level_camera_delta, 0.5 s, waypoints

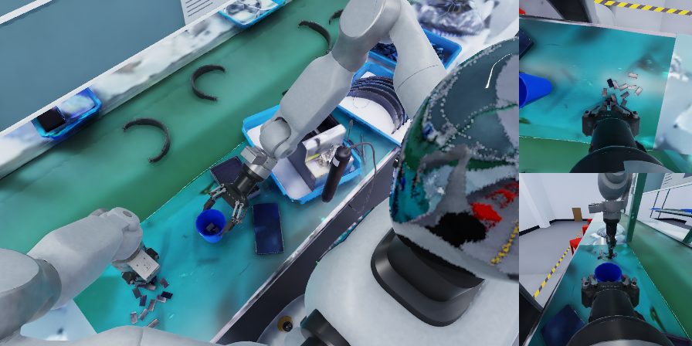R -129 879 381, -62 53 -58, -68 0 73, 73. L -286 944 261, -1 100 0, -62 0 -78, 10. Camera 964, 0 85 53, 100 0 0

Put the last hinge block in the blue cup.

R500500500500500500487 L500463500500500500497
